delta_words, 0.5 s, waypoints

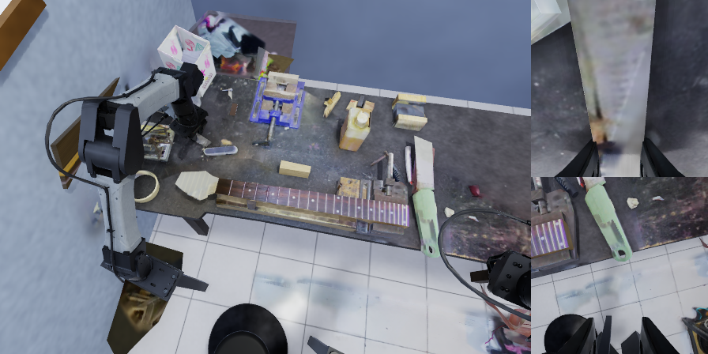R 392 498 57, 22 87 44, 91 -2 -41, 28. L -223 791 491, 1 100 0, 57 0 82, 27. Camera 804, 0 92 40, 100 0 0

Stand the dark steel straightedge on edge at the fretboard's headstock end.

R right 0 close 1 L right 2 up 42 near 2 tipnear 1 close 27
